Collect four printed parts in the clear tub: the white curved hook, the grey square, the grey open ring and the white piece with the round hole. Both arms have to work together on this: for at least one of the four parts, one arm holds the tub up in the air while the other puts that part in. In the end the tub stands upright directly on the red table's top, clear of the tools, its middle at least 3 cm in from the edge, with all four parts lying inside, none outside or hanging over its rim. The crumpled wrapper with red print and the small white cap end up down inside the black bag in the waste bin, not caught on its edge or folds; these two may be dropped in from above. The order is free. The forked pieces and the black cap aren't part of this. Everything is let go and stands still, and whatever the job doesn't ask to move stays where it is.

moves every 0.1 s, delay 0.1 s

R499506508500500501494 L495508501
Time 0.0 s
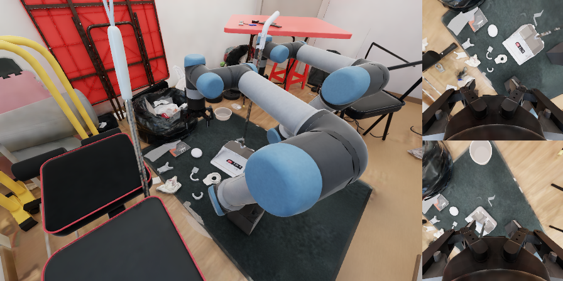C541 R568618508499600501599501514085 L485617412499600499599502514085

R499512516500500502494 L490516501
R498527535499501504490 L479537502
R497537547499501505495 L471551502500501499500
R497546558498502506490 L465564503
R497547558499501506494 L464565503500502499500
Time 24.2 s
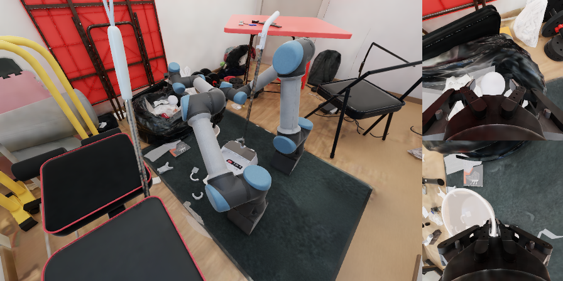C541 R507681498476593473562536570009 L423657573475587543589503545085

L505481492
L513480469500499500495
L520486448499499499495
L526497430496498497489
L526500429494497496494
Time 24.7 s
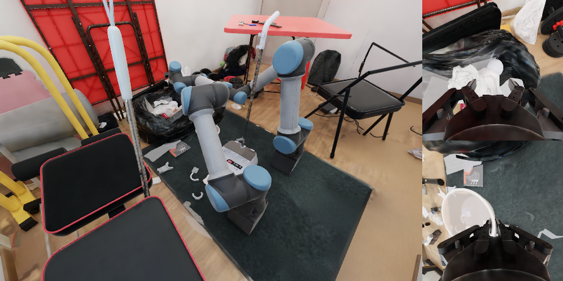C541 R507681498476593473562536570009 L429652557476588541589503546079

L526508428493496495489
L525510427494497496495
L525512428495497496490
L524514428495498496494
L524515429495497496489
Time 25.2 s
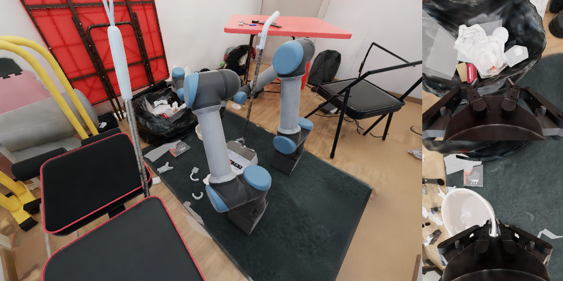C541 R507681498476593473562536570009 L441658524481593530587502550064

L523516428495497496494
L523519429495497496489
L522522429495497496494
L521525430494498496489
L520526431495497496495
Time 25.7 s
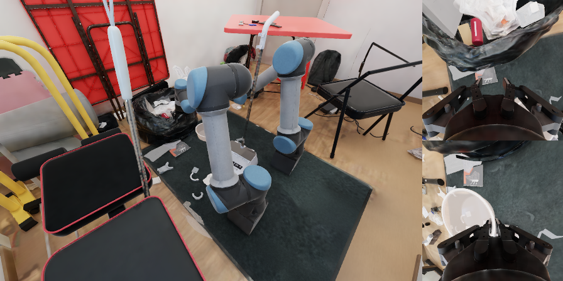C541 R507681498476593473562536570009 L451668492486597521585501553051

L520528432495498496490
L519530432495497496495
L518533433494498496489
L517535433495497496494
L517537434495497496493
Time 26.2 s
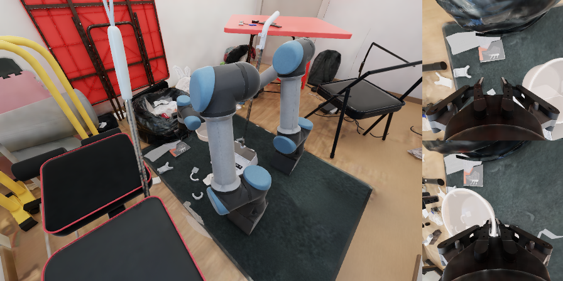C541 R507681498476593473562536570009 L460683461492599512583500556036

L517538435495497496500
L516540437494497495500
L516542438493497495500
L514544444494498496500
L513545449495498497500
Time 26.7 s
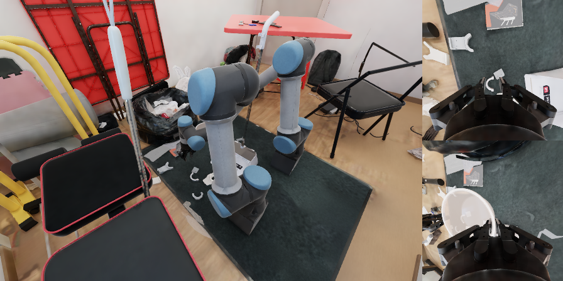C541 R507681498476593473562536570009 L467701432499600502580500560034

L509547463498499498500
L507549472
L504540487
L502529493
L500514499
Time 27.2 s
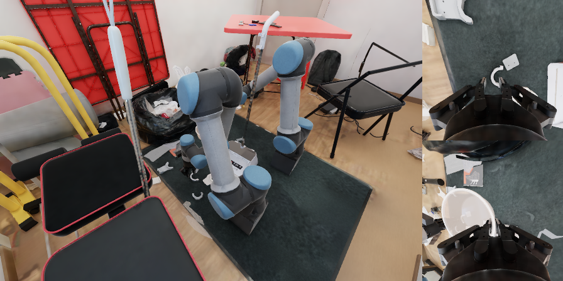C541 R507681498476593473562536570009 L470720421500600501579499561034

L500507499
hold
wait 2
L500507500500502500500
L501514500500503500500
L501518499499504500500
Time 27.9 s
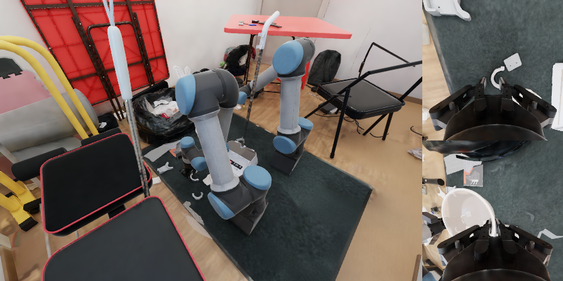C541 R507681498476593473562536570009 L470723421500600500581499559034

L501517500499504500500
L500509500500503500466
L500504501500501500466
L499499500500500500467
L500500500500500500481
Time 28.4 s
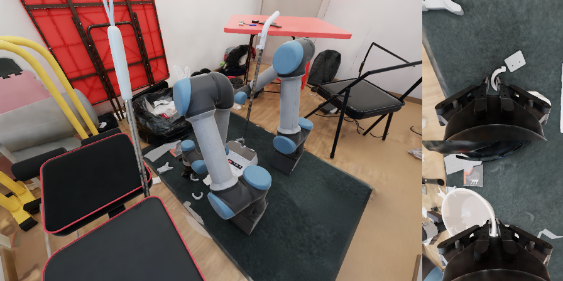C541 R507681498476593473562536570009 L470727421500600500582500557010

L500498500500500500490
L500499500500500501490
L500499500500500500490
L500489500
L500478500
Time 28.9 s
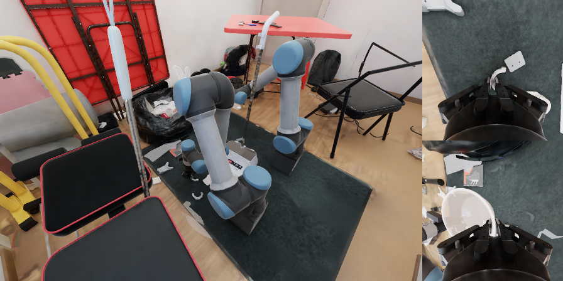C541 R507681498476593473562536570009 L470727421501600500583500556010

L502453506
L504437511
L508425521500506501490
L510426528500512501490
L513428537501516501490
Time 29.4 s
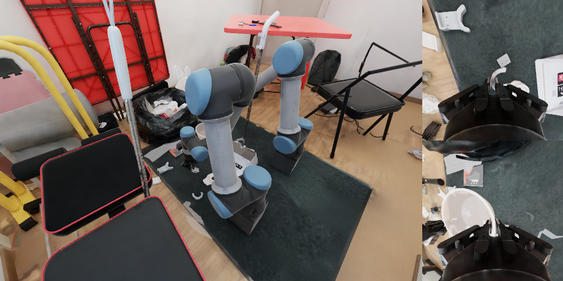C541 R507681498476593473562536570009 L473700427500600499586500551010

L514430540501515500490
L516437548501515500490
L517442554500516500490
L519456564500516501490
L519465570500515501490
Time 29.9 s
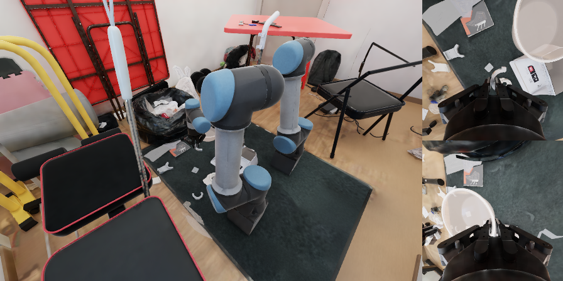C541 R507681498476593473562536570009 L480673449501600499596500528010

L519482574501515501490
L518492576500516500490
L515513562500513500490
L512525548500508500490
L507538523
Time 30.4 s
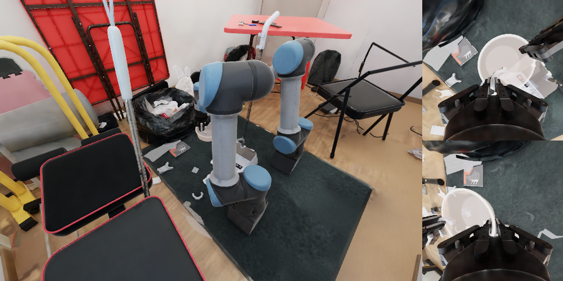C541 R507681498476593473562536570009 L487673478500600500600500509010

L503540511
L501534501
L501525500
L501512499
L501506499
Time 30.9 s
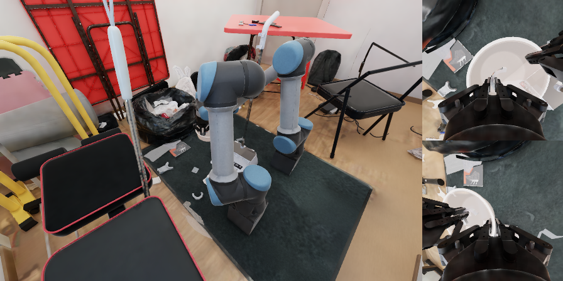C541 R507681498476593473562536570009 L488686481500600500600500508010

hold
hold
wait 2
L500501500500500500514
L500500500500500500514
L500500500500500500514
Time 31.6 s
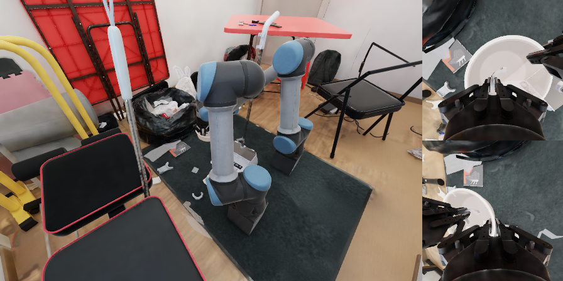C541 R507681498476593473562536570009 L488686481500600500600500507018

L499499499499500500507
R501501502 L497488498
R501501502 L497477499
R502501502 L494467479500498501505
R501500502 L493464459501496501505
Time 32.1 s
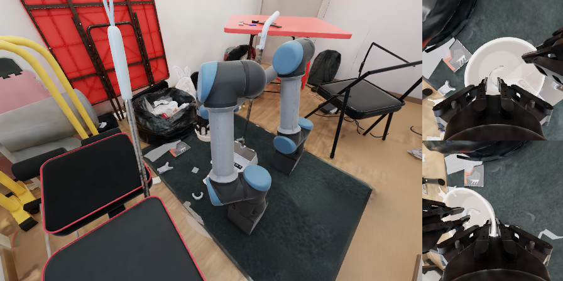C541 R507681498476593473562536570009 L489680480500600499600500508025

L491482436501485501510
R501500502 L500500500500500500507
R504500507 L500500500500500500506
R503499508 L500501506
L503499506
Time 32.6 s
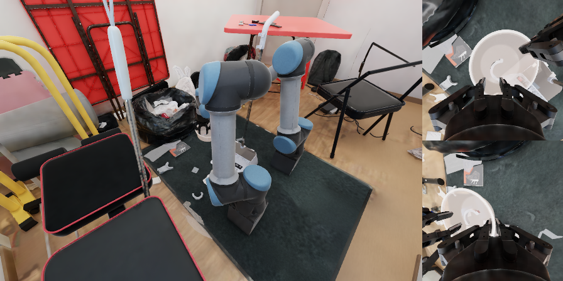C541 R507682498476593473562536570009 L490677477501600500600499508036

L499498500
L499498500
L499498500
L499489501
L499479501
L499465485500496500500
L499457468500492500500
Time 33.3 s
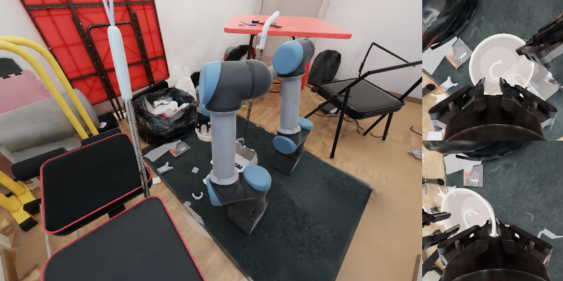C541 R507681498476593473562536570009 L490672476501600500600499508036

L499470445500486500500
L500488433501484500500
L498508425500481500500
L496513427500481501500
L493525431500480501500
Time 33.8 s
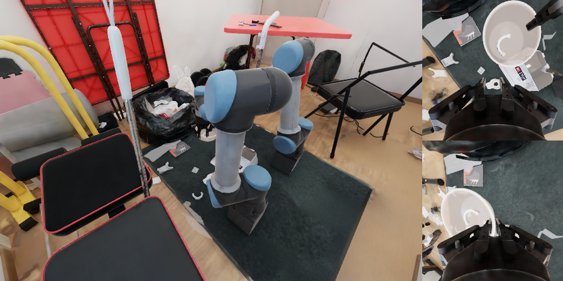C541 R507681498476593473562536570009 L489667447501600500594499533036

L491531434501481501500
L489539437501481500500
L488542439500481500500
L487546441500481500500
L487546442500481500500
